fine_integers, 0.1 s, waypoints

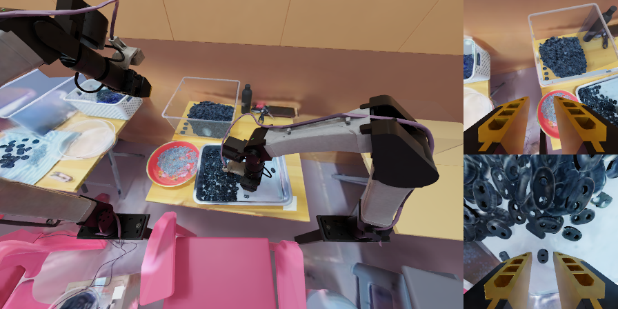R 158 -67 12, -1 -1 -100, 95 -33 0, 31. L 357 297 272, 57 -16 -81, -28 -96 0, 35. Camera -81 4 558, 56 0 -83, 1 -100 0
15770,-6718,1239,25543,18224,-163,3060,35724,29734,27184,28777,-4145,9416,3504

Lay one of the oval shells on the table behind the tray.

15887,-6564,1061,25474,18285,-131,2358,35722,29719,27195,28779,-4221,9310,3489
